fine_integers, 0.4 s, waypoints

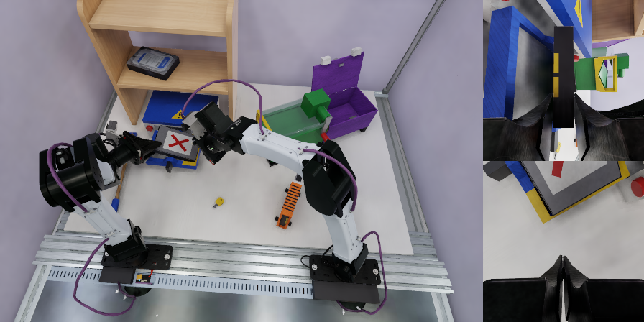R 301 124 116, 30 52 -80, 86 -51 -1, 0. L 344 306 101, 81 -54 -21, 2 -34 94, 20. Camera -180 0 888, 52 2 -85, 6 -100 2
30127,12397,11629,-23555,-13314,-7856,0,34435,30565,10131,17562,6494,8880,1998

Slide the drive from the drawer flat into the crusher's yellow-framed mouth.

29550,7527,16905,-23161,-12616,-9316,0,33983,30458,13691,17249,6305,8683,0
